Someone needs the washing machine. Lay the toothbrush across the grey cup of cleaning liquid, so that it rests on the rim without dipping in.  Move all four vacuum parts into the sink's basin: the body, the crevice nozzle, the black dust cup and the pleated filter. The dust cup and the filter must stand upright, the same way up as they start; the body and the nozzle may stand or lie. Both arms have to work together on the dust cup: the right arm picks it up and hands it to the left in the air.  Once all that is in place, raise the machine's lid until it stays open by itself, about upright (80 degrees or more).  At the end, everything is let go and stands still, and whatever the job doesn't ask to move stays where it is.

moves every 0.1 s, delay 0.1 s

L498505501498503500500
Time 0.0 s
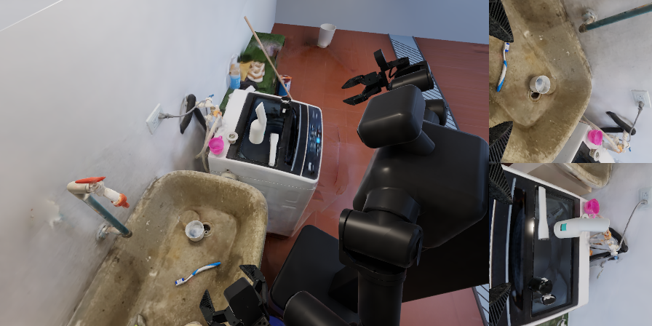C553 R603662465421559517520498598094e677673402 L481664282453558567582501557095e569676240

L496510503496507501500
L490523507492515501492
L486533510489521502492e498481479
L483540511487525502487e491473472
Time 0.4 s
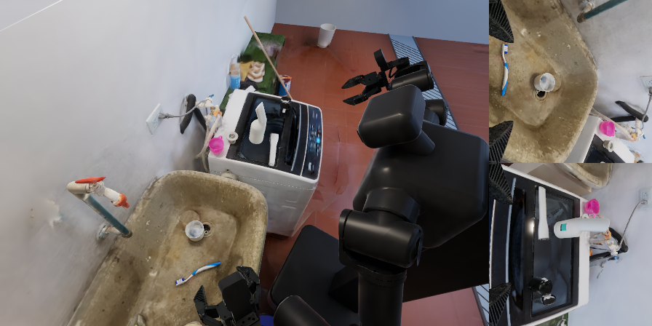C553 R603662465421559517520498598094e677673402 L477670285462562568590509542093e568674238

L484545509485527501490
L483546511485528501487
L482546511485528501491
L482545510485527502488e455466485
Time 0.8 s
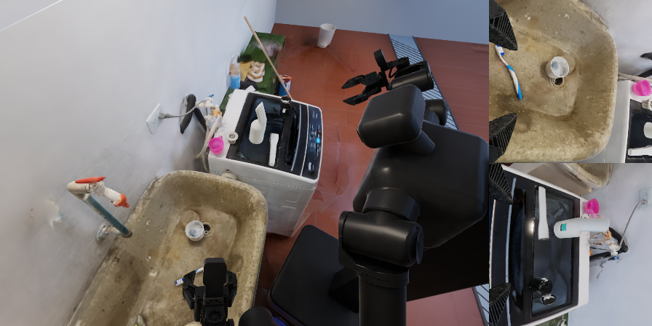C553 R603662465421559517520498598094e677673402 L470686290485575564598518501079e558663230

L481543510485527503491e450462490
L483545509484528501488
L481545510484528502491
L481541511485526503488
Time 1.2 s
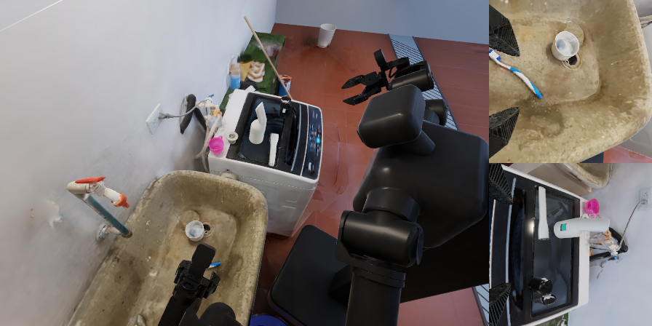C553 R603662465421559517520498598094e677673402 L462704295505587548589519458066e539649227

L489525504490515501491
L490520500492513501494
L490517504493513501500
L483525507489519503493e475532539
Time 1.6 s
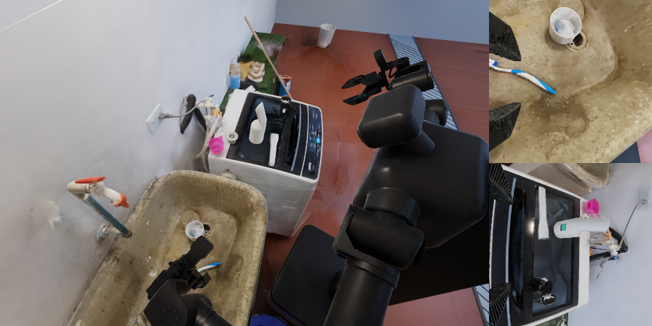C553 R603662465421559517520498598094e677673402 L458716297513594532575512434056e522641234

L477533515488525504493
L480539521491523503490
L482540519492519503493
L492531511496510501500
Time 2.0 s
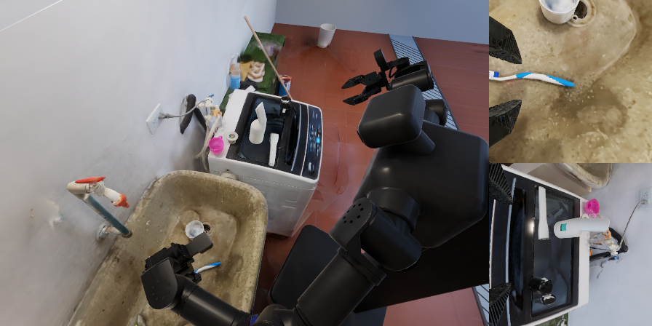C553 R603662465421559517520498598094e677673402 L452732300516598510549501413048e512653252

L499520509
L499510500
L501504500
hold
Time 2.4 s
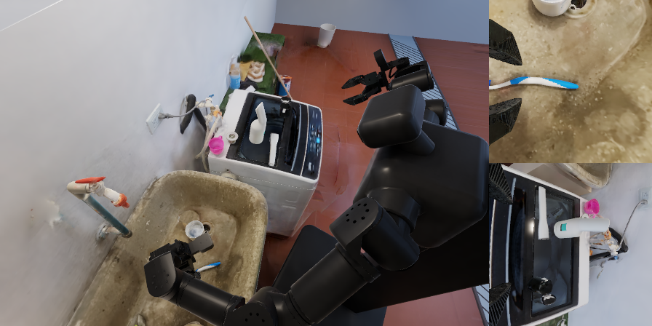C553 R603662465421559517520498598094e677673402 L451739302516598508544500410045e509656261

hold
L500507502
L499514503500499501500
L502524503
L504530502
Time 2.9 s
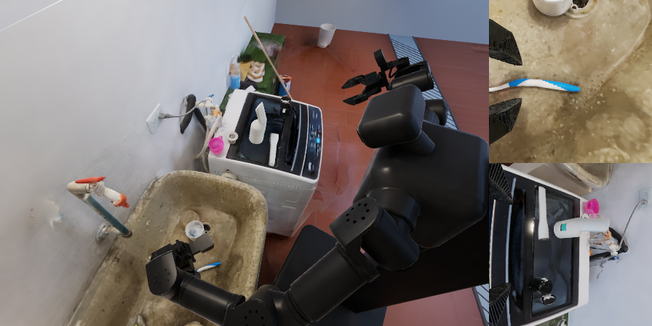C553 R603662465421559517520498598094e677673402 L450743303515599508545501411045e509657262

L506527502
L504520502
L502510501499500500460
L501503500499500500460
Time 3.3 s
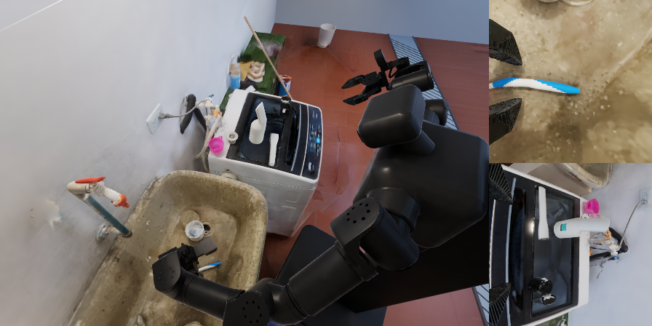C553 R603662465421559517520498598094e677673402 L452753303515599508545500411041e509659266

L500500500500500500463
L501501499500500499482
L501501499500500499488
L501501500500500500488
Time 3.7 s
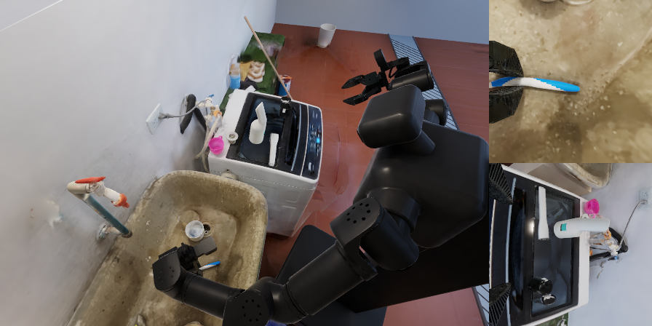C553 R603662465421559517520498598094e677673402 L452753304515599508545500411013e509659267

L501500500500500500488
hold
hold
hold
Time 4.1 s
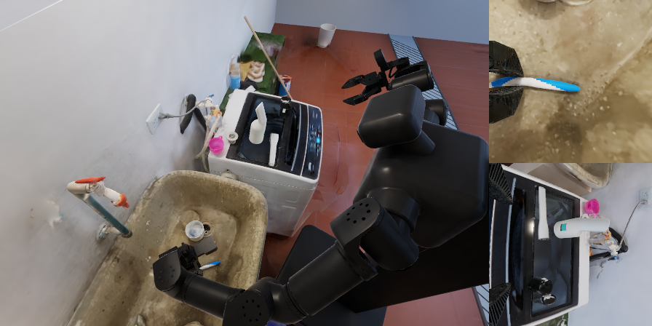C553 R603662465421559517520498598094e677673402 L452753304515599508545500411013e509659266

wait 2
L499492499
L499484499
L494472509500497501490
L493466517500494501490
L489467540502487501490
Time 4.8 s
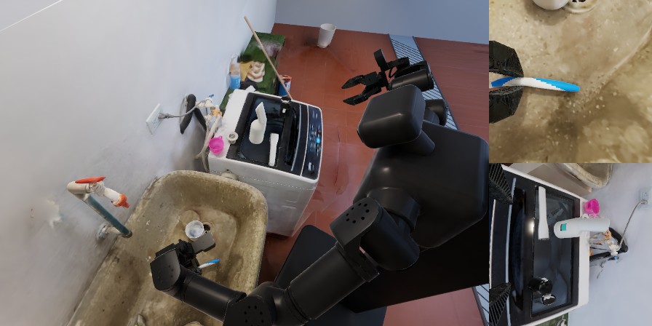C553 R603662465421559517520498598094e677673402 L451745305516599507548499412013e510658265

L487471556501480501490
L488474570502478501490
L486474572503478501490
L487480562502482501490
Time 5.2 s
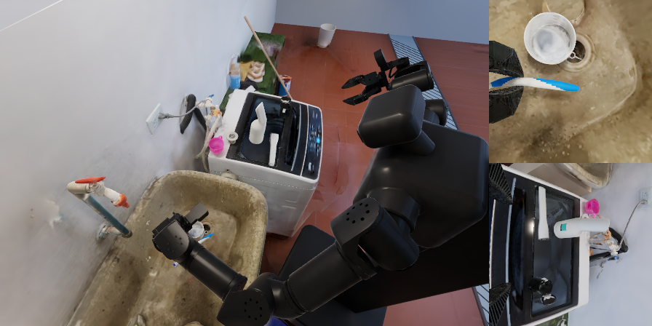C553 R603662465421559517520498598094e677673402 L447735325513599511572498431013e509661271

L488485553502485501490
L493502531501491501490
L497514514501497501490
L499519503e498498504
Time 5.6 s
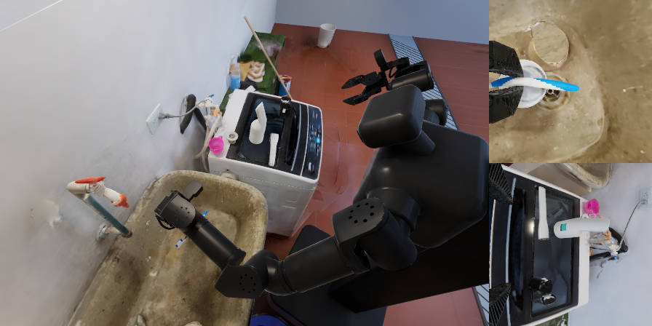C553 R603662465421559517520498598094e677673402 L443733342509598515583500445013e508662284

L500516502e498497503
L498507500
L498500501
L499499502
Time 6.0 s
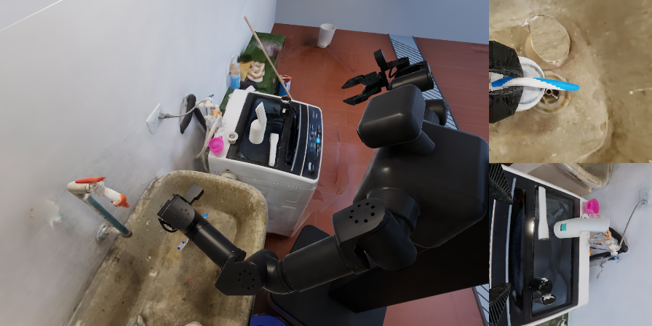C553 R603662465421559517520498598094e677673402 L443739342510598515584500445013e508662285

L499499502
L499499502
L499499502
L499499502
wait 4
L500499500500500500522
L500500500500500500522
L500500500500500500519
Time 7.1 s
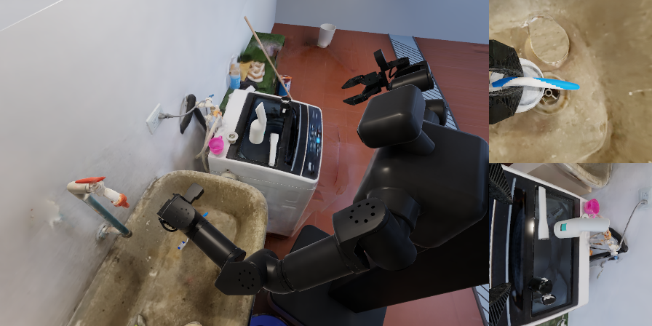C553 R603662465421559517520498598094e677673402 L443739343509598515583501445014e508662285

L500500499500500500508
hold
hold
hold
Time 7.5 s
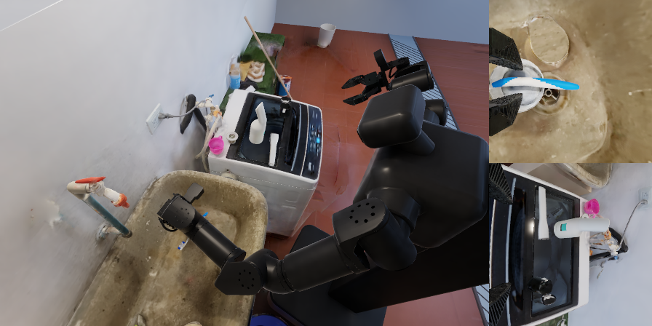C553 R603662465421559517520498598094e677673402 L443739343509598515583501445033e507662284

hold
L499493498
L499486498
L499473499501499499500
L500463500
L509460517505496498505
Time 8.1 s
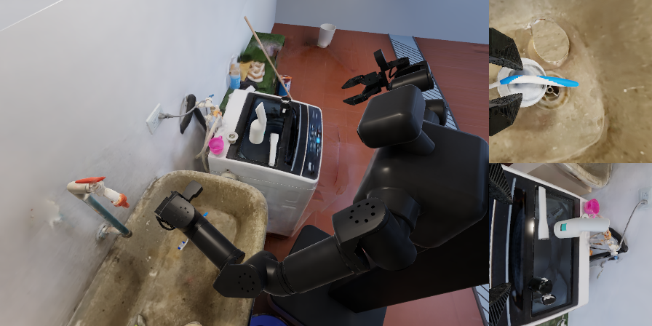C553 R603662465421559517520498598094e677673402 L443731342511598515584499445033e507661283

L520463533509493497505
L531472545512492495508e504506497
L537477550513491494506e505507500
L537480549512491494509
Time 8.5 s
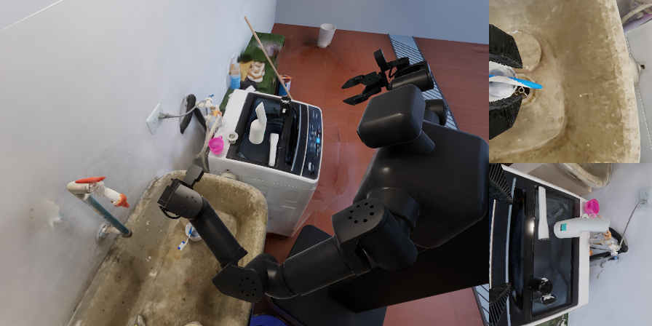C553 R603662465421559517520498598094e677673402 L452717356513595530590501456039e508663282

L539480551513492494507
L539479552513491493509
L539479552513491493506
L538478552513491494509e511513518
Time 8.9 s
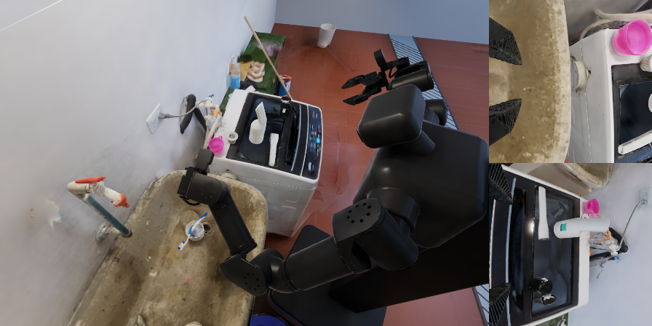C553 R603662465421559517520498598094e677673402 L467708376516586548595499469048e512668287

L538478551513491494506e513512520
L539478551513491494509
L540479552513491493507
L538478550513491493509
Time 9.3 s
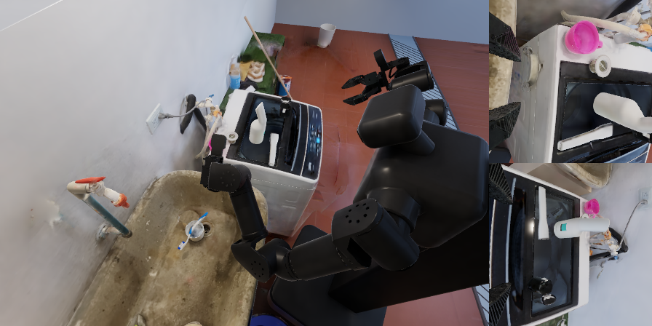C553 R603662465421559517520498598094e677673402 L482699397515574565598496482057e519674297

L538478551513491493506
L539478551513490493509
L540478550513490492507
L540478550513491492509e523505520
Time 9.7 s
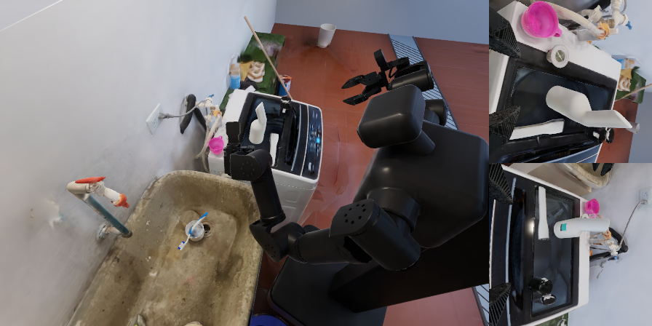C553 R603662465421559517520498598094e677673402 L496690418510560579599489496066e532680310

L539478549513491493506
L536478550513490494508
L539477554513490493506
L534485553511491493506
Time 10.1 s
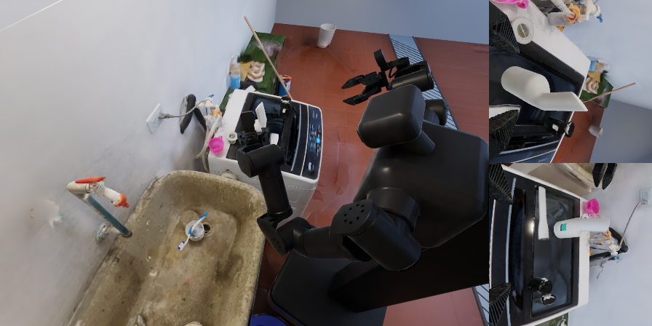C553 R603662465421559517520498598094e677673402 L509682437504545589598481505074e536681315

L526493549508493494500
L512505532502498498500
L503508520
L500504510
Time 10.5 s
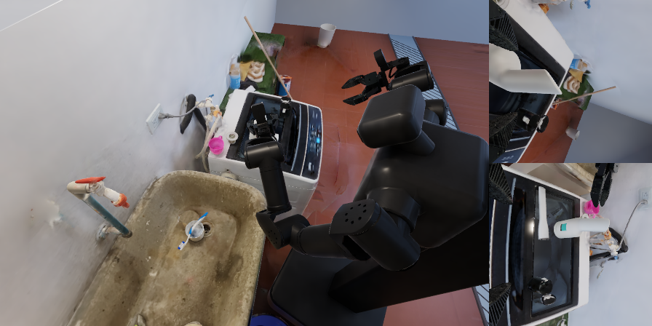C553 R603662465421559517520498598094e677673402 L518680453499536593596474511079e535679317

L501501504e494497500
hold
hold
hold
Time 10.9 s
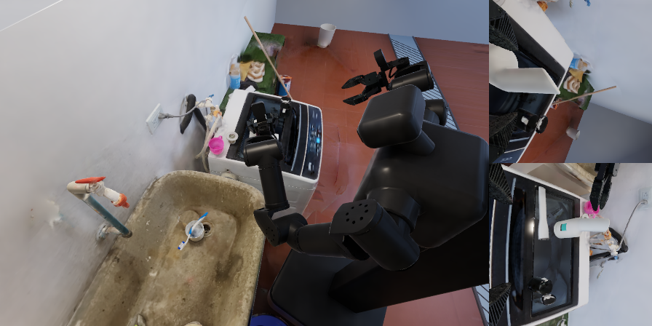C553 R603662465421559517520498598094e677673402 L518680455500536593596474510079e533677318

hold
L499503507
L499506513
L501509521
L501511526
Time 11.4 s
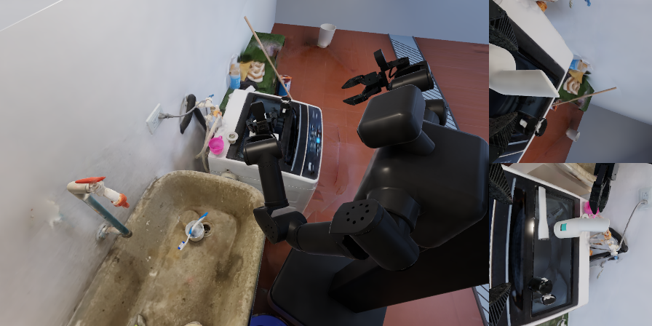C553 R603662465421559517520498598094e677673402 L517682459499536593596474511079e532676320

L500510523
L499508519
L500504510499500501460
L500502503499500501460
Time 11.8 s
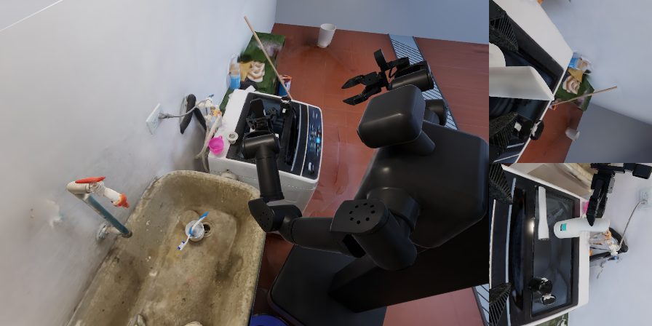C553 R603662465421559517520498598094e677673402 L517686467499536593596474511076e528671324

L501500501500500500460
L501500500500500500460
L501500500500500500460
L501500500500500500460
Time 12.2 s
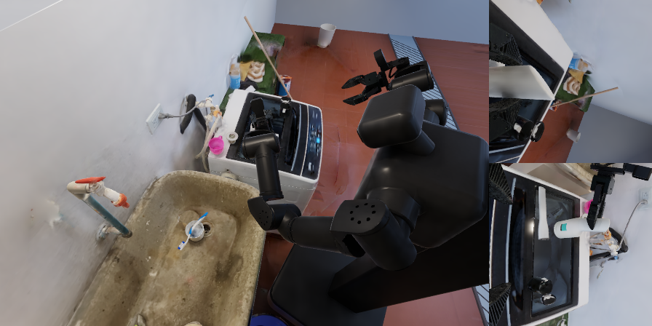C553 R603662465421559517520498598094e677673402 L517686468499537593596475511041e527670325

L501500500500500500460
L500500500500500500460
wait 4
R495503500501497499500 L501493496
R491507501502493498500 L501486493
R479515501503486495500 L495472483501499500490
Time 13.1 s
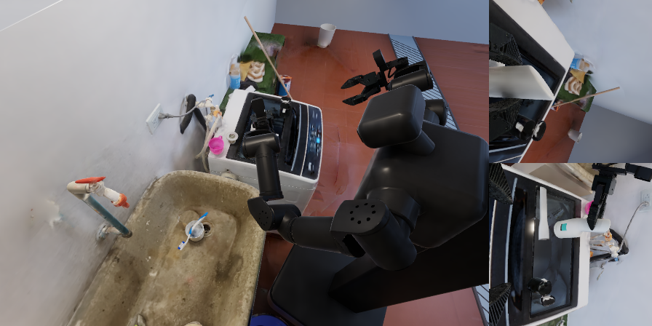C553 R602663465422560515517497599094e677673403 L518686466499538593596475511041e527670323

R470522502504480493500e510484518 L489461474502498500490e479495480
R463527501506474492494e512477527 L476463461502494500490e477499468
R463531503506473490494 L466471451501491502490
R460533502506472490491 L462477446502490500490
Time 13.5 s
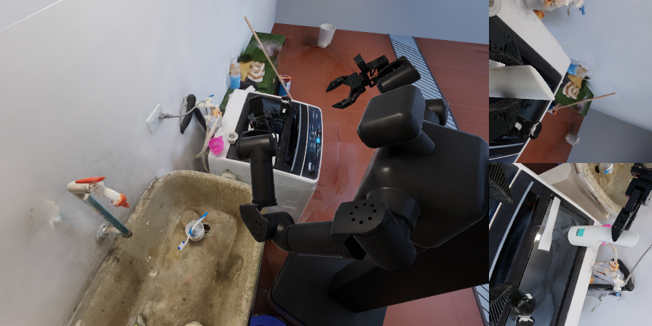C553 R589672466426567497485488598093e679667411 L512675453494538592595475516041e521670315

R459531503507472490494 L462481445502490499490
R459530503507472490493e485464554 L460485444501490499490
R459529504507472490495e478458557 L460487444501490500490
R461530505507472489494 L459491443501489500490
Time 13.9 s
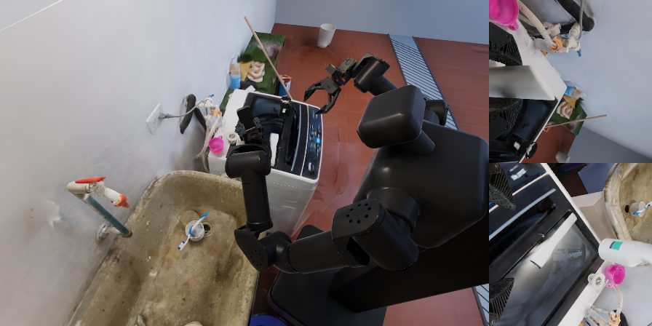C553 R572685466441577476446484582084e674656430 L497669431482538591592473529041e518673299

R463527505507474490495 L459494443501489500490
R478514508506484494500 L476496466501494500490
R474513509506483494495 L476499466501493500490e508505478
R463521507507475493500 L470500454501492499490e512506470
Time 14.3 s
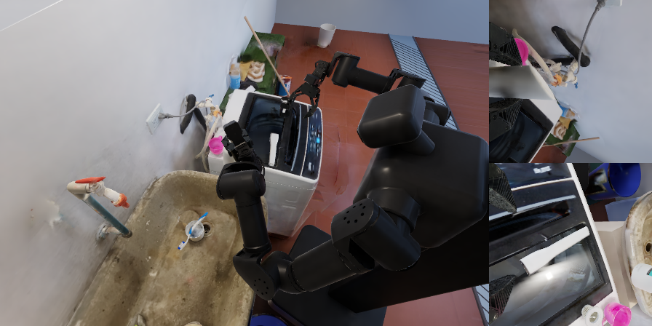C553 R560696467461586466421487559079e659644446 L484668412472538588588473540041e519674284

R451525505508471493494e411521512 L458504441500489499490
R443523503507470493500 L459506442501489499490
R452523498505477495500 L461509443501489499490
R461525495503485497500 L461512442500489500490
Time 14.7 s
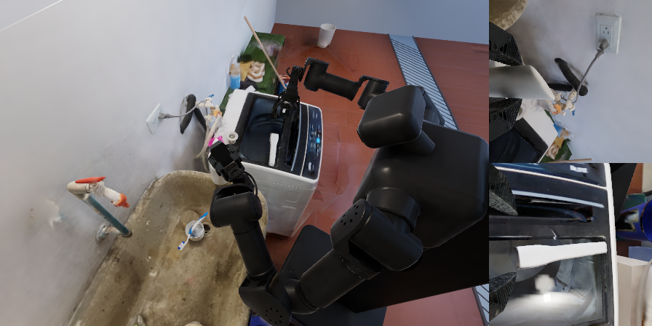C553 R546709469486593465403494523074e630650450 L469670391461538584581471551041e524675270

R480522493501493499500e471495498 L462512442500489500490
R490517491e492495501 L462512442500489499490e521501473
R501508500 L461512442500490499490e521501478
R502503501 L460512441500489499490
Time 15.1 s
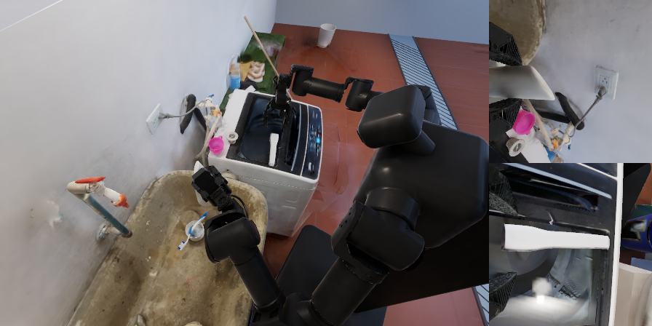C553 R538717467491593465401495513073e617650449 L455676368450539577573471562041e531674256

L460512441500489500490
L461511441500489500490
Re501492504 L461512440500489499490
Re502491505 L461511441500489500490e510499491
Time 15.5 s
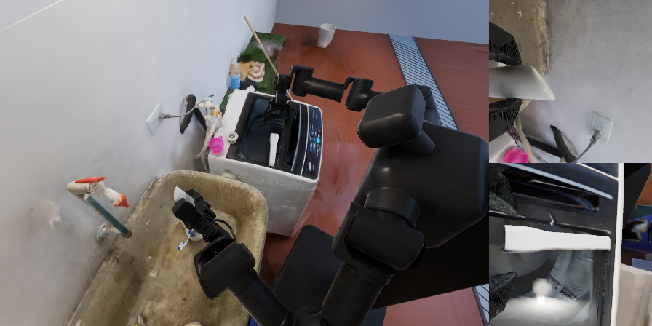C553 R538717466491593465401495513073e617649449 L439681345440540569563470572041e537673248

R503499503 L461511441500489500490e508500495
R499499500 L462511442501489499490
L462513443501490500490
L463514444500490500490
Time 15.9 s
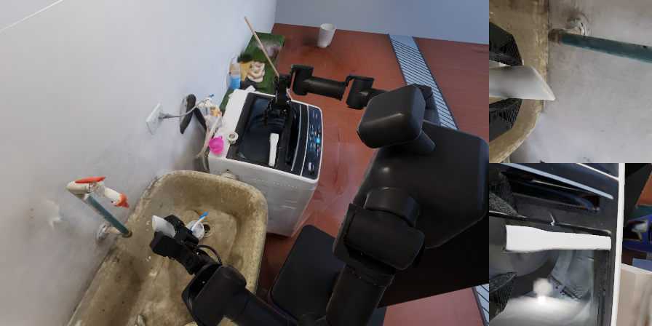C553 R538717467491593466401495513073e618647450 L424687322431541560551469580041e540672245

L472524458500492500490
Re501491504 L480530471500495500490
Re501490504 L492540487
R502499503 L498543496e508514512
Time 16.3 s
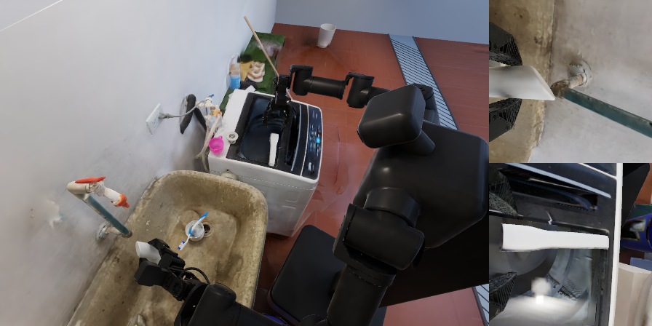C553 R538717466491593465401495513073e618646450 L413698307426541553544469585041e540672245

L501531501e507513512
L500517502
L497502501
hold
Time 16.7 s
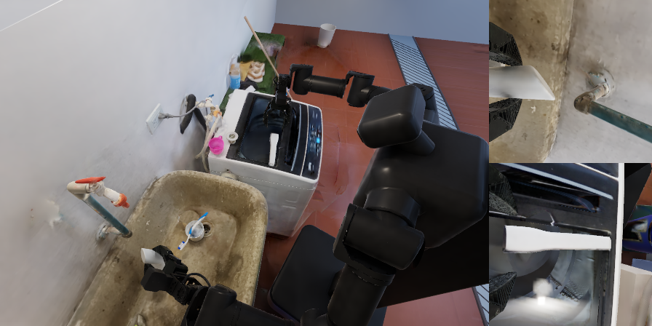C553 R538717467491593465401496513073e618645451 L414709306426542553543469585041e542676248

hold
hold
hold
hold
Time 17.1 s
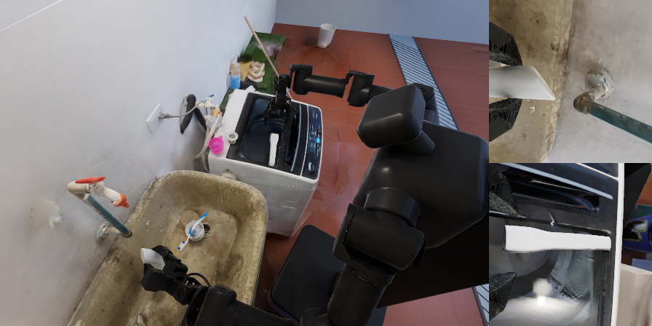C553 R538717467491593465401495513073e618645451 L413709306426541553543469585041e542676248

R502507500 L500500500500500500540
R505514500501501500500 L500500500500500500540
R506524496 L500500500500500500537
R504530492 L500500500500500500521
R501527491 L500500500500500500506
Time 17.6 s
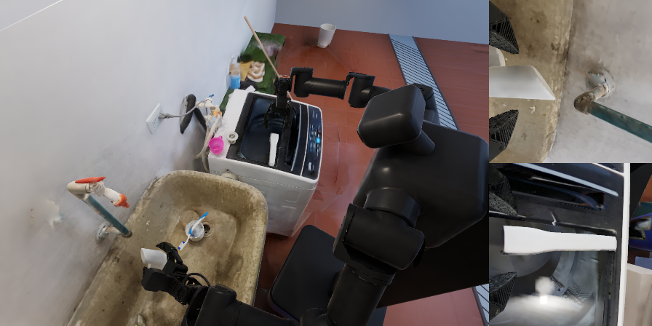C553 R539723467490594467401494515073e619647451 L413710306426541553543469585076e542676248

R500522491
R500511495500500500460 L506495495
R501505497500500499460 L512490491
R501501499500500499460 L524482481
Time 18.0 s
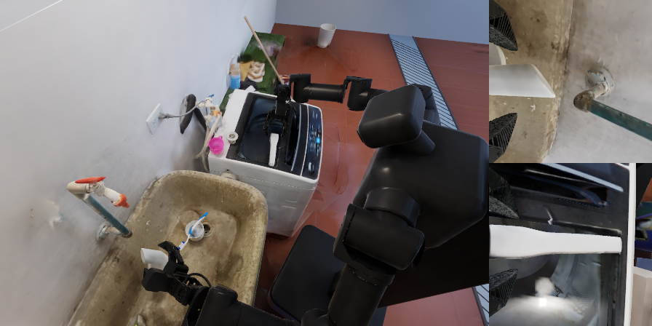C553 R539730464490594467401495515058e618649449 L415708306426541553544469584080e544675247

R500501499500500500460 L535476474
R500501499500500500460 L529481476
R500501499500500500460 L520488481
R501501500500500500460 L510495490
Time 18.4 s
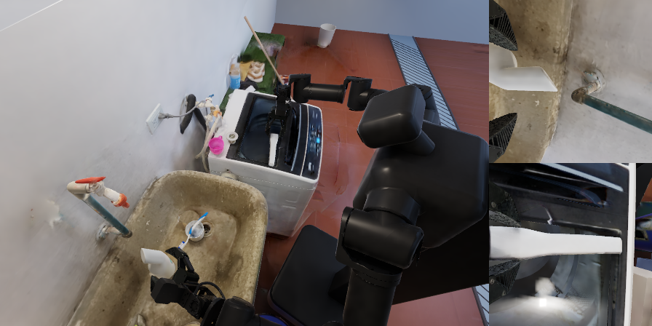C553 R539730464490594467401495515045e618649449 L426700298426541554544469584080e553674241

L503498496e505503502
Le502503503
L500497500
L500498499
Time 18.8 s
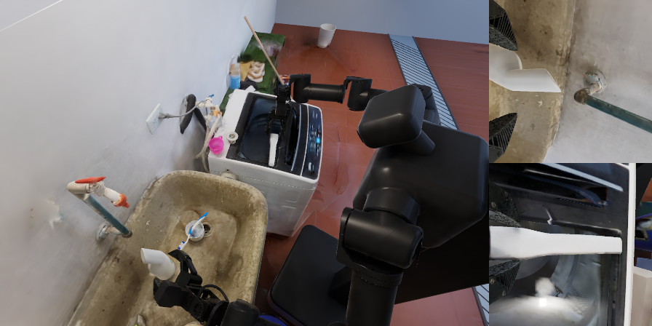C553 R539730464490594467401495515045e619649449 L427700297426542553543469585080e555674240

L499498499
hold
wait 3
R500492500 L505500506499502501500
R500484500 L510500512498505501500
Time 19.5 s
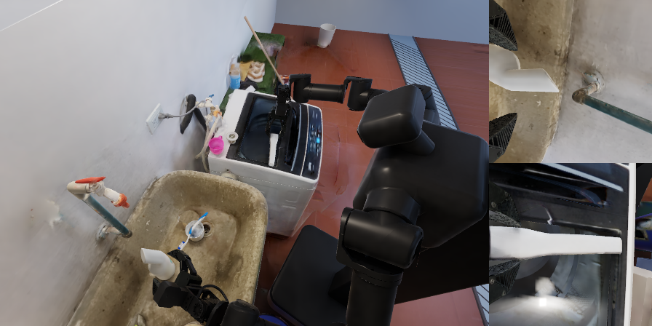C553 R539730464491594467401495515045e619649449 L427699297426541553544469585080e555674240

R494472492500502501490 L522500528496513501500
R490464486500504501490 L531500540493518502500
R482466465499507501490 L538501548491521502495
R476472449498511500490 L542501553491524502495
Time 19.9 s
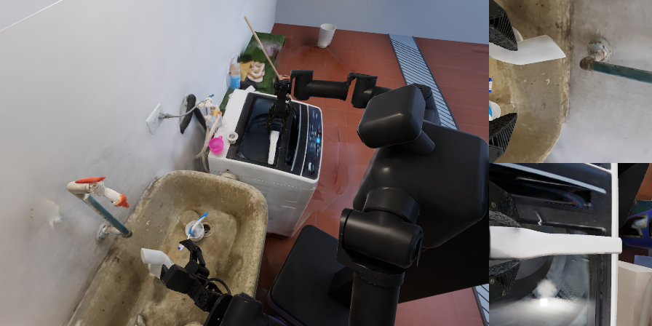C553 R537720459490594467402497521045e623647451 L437698309436543564560476576080e554671237

R472476436498511500490 L543500554491525502494
R471478435498511501490 L543501554491525502500e479489497
R471479436497510501490 L543501554490525503495e474490501
R474481441497510501490 L542496555491524503500
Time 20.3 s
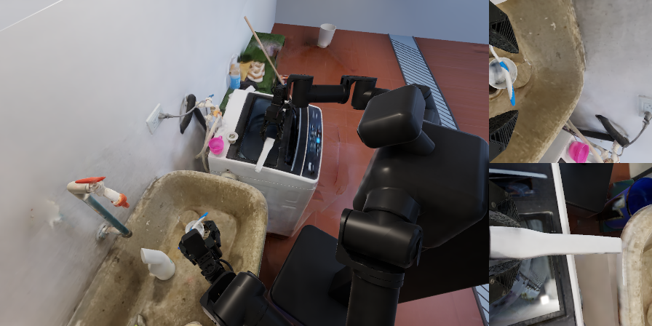C553 R528712437485593467408499539045e622649450 L454699330460551576584487553074e547664233

R479485457499506501490 L542495555492524503495
R486488470499503501490e483507492 L542496555492525503500
R492492486e491504496 L542497554491525503500
R495495493 L540496554491525504500
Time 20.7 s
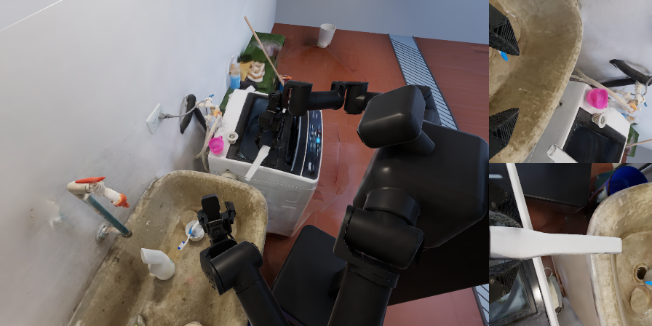C553 R521708422482593467412500548045e615652447 L472698352486560579597495522069e531658237

R498497499 L540494555492525504495e456500543
R498497499 L540493556492525504495e459505554
R498497499 L540491558493525504494
R497497499 L539491557493525504500
